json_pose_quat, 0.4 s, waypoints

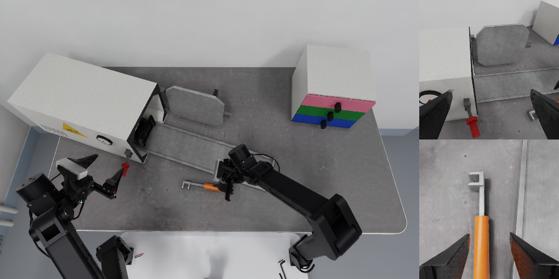R 256 -19 74, 6 62 -79, 99 -16 -5, 44. L 233 292 309, 81 -42 -41, -45 -89 2, 87. Camera -3 3 982, 42 0 -91, 0 -100 0
{"right": {"position": [0.256, -0.019, 0.074], "rotation": [0.229, -0.726, -0.605, -0.234], "gripper": 0.044}, "left": {"position": [0.233, 0.292, 0.309], "rotation": [0.133, 0.818, -0.192, 0.525], "gripper": 0.087}}

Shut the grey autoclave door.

{"right": {"position": [0.324, -0.046, 0.124], "rotation": [0.394, -0.781, -0.449, -0.182], "gripper": 0.050}, "left": {"gripper": 0.088}}
